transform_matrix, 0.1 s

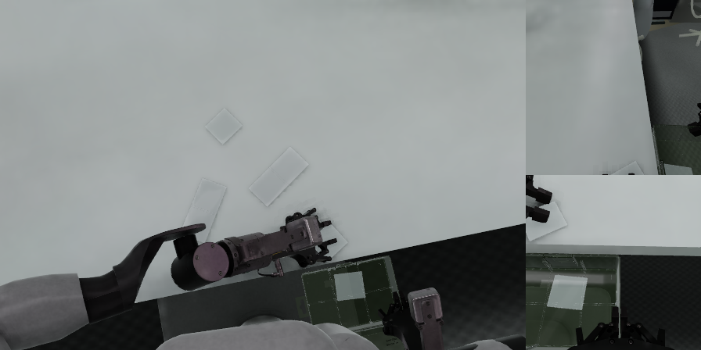R 71 -255 -18, 70 -1 -71, -1 -100 1, 1. L 207 -151 15, 6 -83 -56, -100 -8 1, 25. Camera 144 -29 1109, 17 -4 -99, -21 -98 0
right matrix: 0.712 -0.011 0.702 0.071 -0.003 -1.000 -0.012 -0.255 0.702 0.006 -0.712 -0.018; gripper: 0.001
left matrix: 0.055 -0.997 0.056 0.207 -0.556 -0.077 -0.827 -0.151 0.829 0.014 -0.559 0.015; gripper: 0.025

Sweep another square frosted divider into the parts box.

right matrix: 0.712 -0.011 0.702 0.072 -0.003 -1.000 -0.012 -0.255 0.702 0.006 -0.712 -0.018; gripper: 0.000
left matrix: 0.000 -1.000 -0.022 0.193 -0.573 0.017 -0.819 -0.166 0.819 0.013 -0.573 0.010; gripper: 0.026
